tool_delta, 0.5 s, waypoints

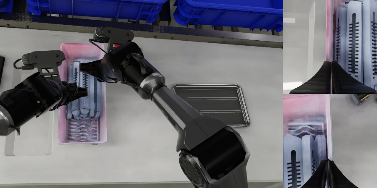R 31 741 429, -18 91 38, 98 17 8, 1. L -68 743 364, 9 88 46, 99 -14 9, 2. Camera 875, 16 88 45, 98 -18 0

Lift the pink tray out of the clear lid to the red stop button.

R502611506502495500499 L486605527504497499498
